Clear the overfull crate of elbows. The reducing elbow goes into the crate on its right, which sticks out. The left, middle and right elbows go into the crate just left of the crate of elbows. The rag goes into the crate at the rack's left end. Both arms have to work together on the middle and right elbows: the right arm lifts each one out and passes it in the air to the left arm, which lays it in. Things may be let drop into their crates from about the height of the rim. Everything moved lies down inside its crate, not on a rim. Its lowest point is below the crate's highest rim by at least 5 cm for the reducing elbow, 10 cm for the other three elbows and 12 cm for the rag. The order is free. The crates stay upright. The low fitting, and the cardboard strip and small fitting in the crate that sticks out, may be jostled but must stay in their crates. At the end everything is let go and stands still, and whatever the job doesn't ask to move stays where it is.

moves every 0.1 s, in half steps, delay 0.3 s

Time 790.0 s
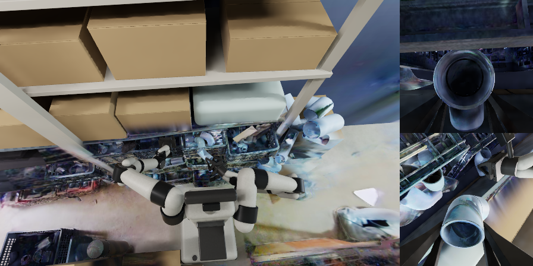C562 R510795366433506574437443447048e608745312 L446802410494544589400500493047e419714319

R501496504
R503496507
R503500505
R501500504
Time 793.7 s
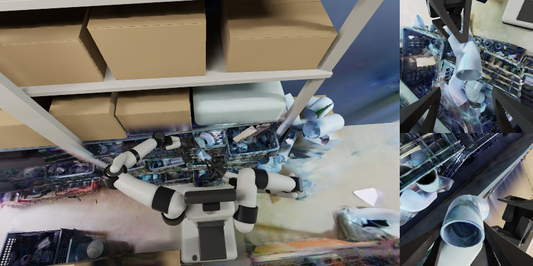C562 R509794365432503573438444445048e607746313 L492780373559580505424558471066e417700311

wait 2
L504508499500498498500
L509516498
L521532496499498496500
L533542491
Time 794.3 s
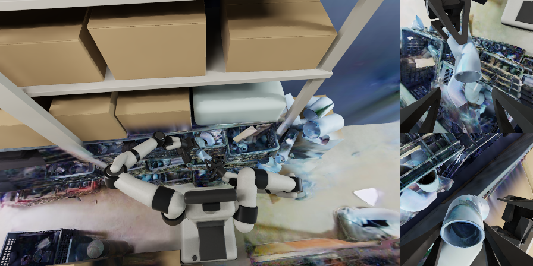C562 R509794365432503573438444445048e607746313 L492781372559580504424558470066e417701312

L537546490499500496500
L536540493
L531528497
L525520497
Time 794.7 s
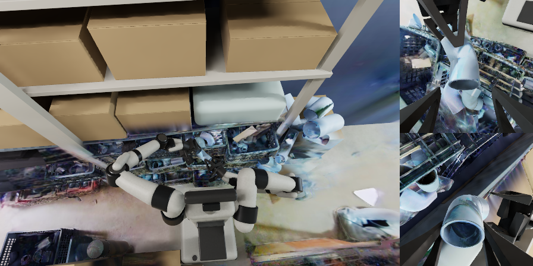C562 R509794365432503573438444445048e607746313 L495788372559580505425558468066e418704315

L513510499500500498460
L506504499500500498460
L502500500500498498460
L500500500500498498460
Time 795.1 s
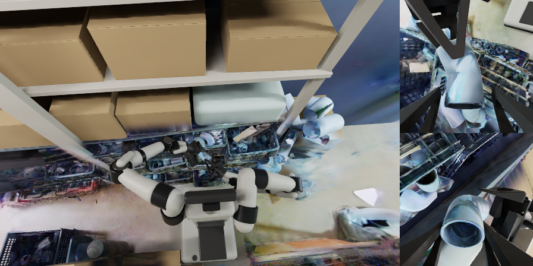C562 R509794365432503573438444445048e607746313 L500793372560580504425558469054e419708318

L500500500500498498460
L500500500500498498460
hold
hold
